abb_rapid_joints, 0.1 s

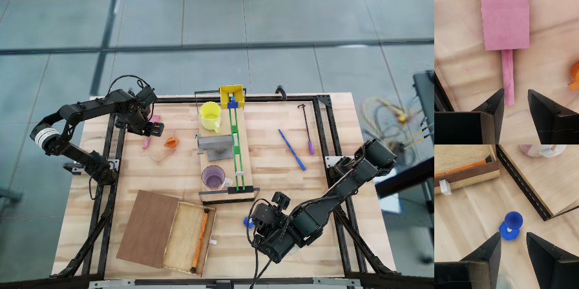R joints 41 105 83 -57 27 66, -184 -119 144, 25 44 -86, 87 -49 0, 25. L joints 50 86 48 -54 0 -25, 172 316 65, -1 0 -100, -25 -97 0, 24. Camera -304 5 1036, 40 1 -92, -1 -100 -2
T_ROB_R: MoveAbsJ [40.9,105.3,82.6,-57.0,26.9,66.3], vmax, fine, tool0;
T_ROB_R: g_MoveTo 24.7;
T_ROB_L: MoveAbsJ [49.8,86.0,48.2,-53.8,-0.1,-24.7], vmax, fine, tool0;
T_ROB_L: g_MoveTo 24.1;

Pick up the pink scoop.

T_ROB_R: g_MoveTo 25.5;
T_ROB_L: MoveAbsJ [51.3,85.1,47.1,-53.6,-0.1,-26.8], vmax, fine, tool0;
T_ROB_L: g_MoveTo 24.7;
